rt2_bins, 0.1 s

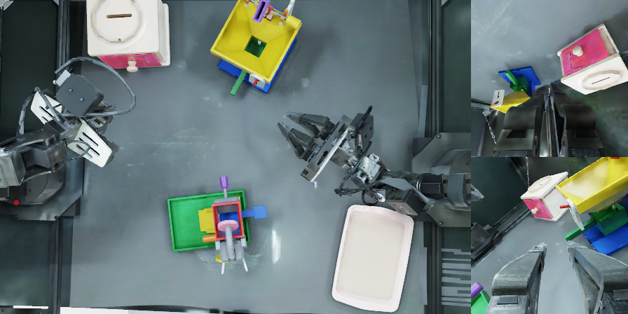R 111 -82 141, 59 81 -8, 70 -55 -46, 20. L 122 245 202, 51 -35 -79, 63 78 6, 0. Camera 6 -4 876, 5 3 -100, 1 -100 -3

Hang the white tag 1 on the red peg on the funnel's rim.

0 125 126 130 128 128 128 168 128 128 128 128 128 128 253
